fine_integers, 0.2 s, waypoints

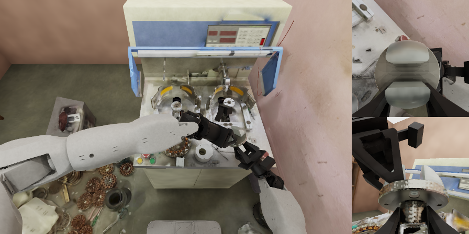R 431 -180 214, 62 64 45, 64 -75 17, 30. L 432 -142 243, 6 -78 -62, -67 -49 56, 39. Base. Head 0 58. Camera 160 60 831, 53 0 -85, 0 -100 0
43147,-18037,21394,-12453,-6791,-22110,3041,43197,-14151,24321,21395,-7895,4570,3868,0,0,0,0,10105

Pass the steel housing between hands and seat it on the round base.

43144,-18024,21396,-12439,-6746,-22133,0,43274,-14128,24628,21433,-7878,4554,0,0,0,0,0,10105
